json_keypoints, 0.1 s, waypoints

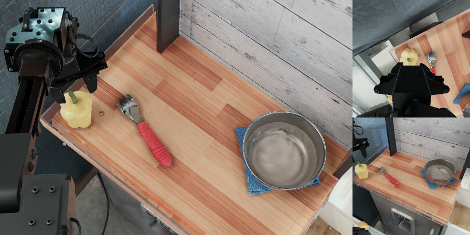R 233 207 107, -2 0 -100, 89 -45 -1, 33. Camera 72 -102 771, 30 24 -92, 62 -78 0
{"arm": {"points": [234.7, 206.5, 227.1, 209.1, 218.8, 107.5, 256.5, 194.6, 106.7]}}

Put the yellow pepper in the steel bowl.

{"arm": {"points": [230.6, 211.4, 228.5, 206.0, 222.7, 108.6, 253.9, 199.8, 108.4]}}
